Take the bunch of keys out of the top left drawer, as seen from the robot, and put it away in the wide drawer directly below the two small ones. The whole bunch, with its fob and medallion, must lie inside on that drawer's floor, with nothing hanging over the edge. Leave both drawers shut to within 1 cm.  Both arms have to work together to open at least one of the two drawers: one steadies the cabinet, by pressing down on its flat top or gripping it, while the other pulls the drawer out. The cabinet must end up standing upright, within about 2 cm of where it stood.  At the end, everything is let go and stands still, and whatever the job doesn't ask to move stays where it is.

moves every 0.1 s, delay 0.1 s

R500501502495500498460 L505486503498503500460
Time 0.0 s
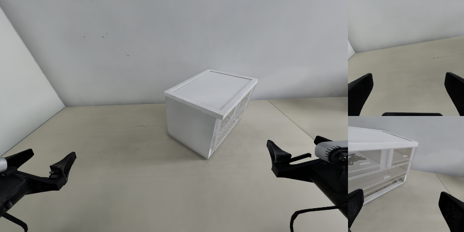C538 R571563302509514599599485493099 L417567299498520598599515499099

R501503504490499497460 L509472506496505499460
R501502504491499497462 L508474506497504499460
R501501505490499496482 L510471509497505499473
R501502506488498495494 L512470511495506499486
R501502507486498495500 L516462514494508498495
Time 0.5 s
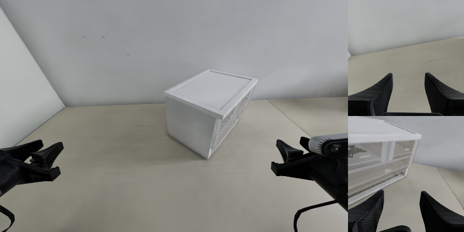C538 R570564303509524597598482496046 L420559301503524597599515493042

R501501505490498496500 L512471510496506498500
R501502506490498496500 L513473513495506498500
R501503508488497496500 L515473516494506498500
R500503510486496496500 L518467520493507497500
R500501507490496497500 L514475515495505497500
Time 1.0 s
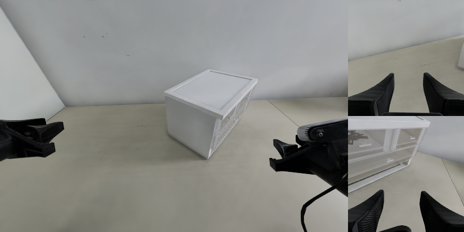C538 R570566306508539592597477502046 L425546306512531594598514483039

R500502508489495497500 L516478517495505497500
R499503510488494498500 L519478520494506498500
R499504512486492498500 L523473525493507499500
R499502509490493499500 L517479518495505499500
R496502511491492500500 L518482519495505499500
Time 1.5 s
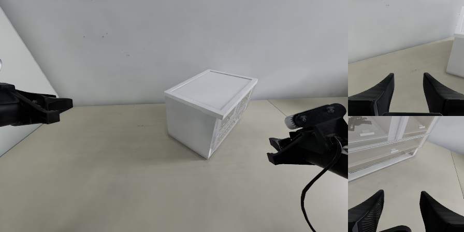C538 R570568309505554584596473512046 L432535314520538590596510474039

R495504513490492500500 L522483523495505499500
R497505515488491499500 L527480528494506499500
R499503511491494499500 L520485520496504499500
R498504513492493501500 L521488520495504500500
R497506516491492502500 L525489523495505500500
